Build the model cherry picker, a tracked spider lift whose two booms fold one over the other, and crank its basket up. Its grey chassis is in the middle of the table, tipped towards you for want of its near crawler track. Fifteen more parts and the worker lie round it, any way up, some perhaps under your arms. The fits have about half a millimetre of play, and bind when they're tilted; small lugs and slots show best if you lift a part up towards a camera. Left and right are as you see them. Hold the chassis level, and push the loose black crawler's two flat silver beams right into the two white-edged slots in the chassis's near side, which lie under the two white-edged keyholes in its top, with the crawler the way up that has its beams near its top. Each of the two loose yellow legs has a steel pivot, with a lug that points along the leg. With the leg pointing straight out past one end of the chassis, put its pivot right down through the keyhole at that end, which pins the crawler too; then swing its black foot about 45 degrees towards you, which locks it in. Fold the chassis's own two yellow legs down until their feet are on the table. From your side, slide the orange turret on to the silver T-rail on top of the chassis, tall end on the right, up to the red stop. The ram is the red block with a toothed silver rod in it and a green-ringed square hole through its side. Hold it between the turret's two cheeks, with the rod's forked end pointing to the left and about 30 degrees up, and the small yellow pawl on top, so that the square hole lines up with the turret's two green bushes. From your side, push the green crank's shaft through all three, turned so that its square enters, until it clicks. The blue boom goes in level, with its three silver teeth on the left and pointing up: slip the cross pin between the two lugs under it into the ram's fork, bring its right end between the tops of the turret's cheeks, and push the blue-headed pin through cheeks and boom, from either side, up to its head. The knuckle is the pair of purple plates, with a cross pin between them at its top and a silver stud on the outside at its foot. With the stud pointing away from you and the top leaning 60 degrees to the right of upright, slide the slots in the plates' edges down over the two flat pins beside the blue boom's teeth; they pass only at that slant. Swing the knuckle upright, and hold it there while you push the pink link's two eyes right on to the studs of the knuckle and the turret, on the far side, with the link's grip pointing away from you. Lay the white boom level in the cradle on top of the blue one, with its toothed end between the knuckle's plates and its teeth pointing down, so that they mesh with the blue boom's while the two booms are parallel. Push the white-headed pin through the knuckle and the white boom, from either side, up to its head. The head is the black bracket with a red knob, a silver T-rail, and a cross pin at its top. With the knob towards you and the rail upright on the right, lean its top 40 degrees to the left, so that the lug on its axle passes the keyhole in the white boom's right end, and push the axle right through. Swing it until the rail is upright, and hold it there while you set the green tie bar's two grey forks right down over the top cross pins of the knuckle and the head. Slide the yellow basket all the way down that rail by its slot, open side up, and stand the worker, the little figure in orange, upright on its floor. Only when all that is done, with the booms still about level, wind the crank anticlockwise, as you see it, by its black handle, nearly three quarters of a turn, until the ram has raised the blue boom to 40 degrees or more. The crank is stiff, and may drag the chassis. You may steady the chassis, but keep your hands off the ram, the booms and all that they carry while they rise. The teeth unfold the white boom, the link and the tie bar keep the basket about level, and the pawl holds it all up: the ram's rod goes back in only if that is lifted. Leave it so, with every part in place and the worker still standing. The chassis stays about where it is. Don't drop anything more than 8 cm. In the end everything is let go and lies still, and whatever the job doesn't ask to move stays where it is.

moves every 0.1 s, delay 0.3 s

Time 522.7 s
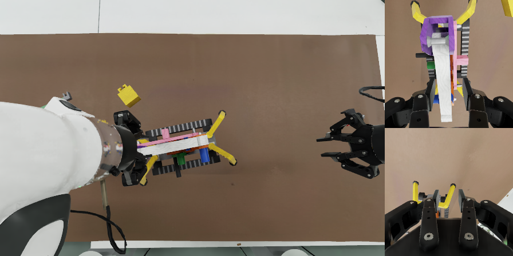C584 R581624252467594497524506403035e601545135 L470610253517599503489499599039e408547141

L467499481498511497500
L465504479498512497500
L458506477498513497500
L466504479498510497500
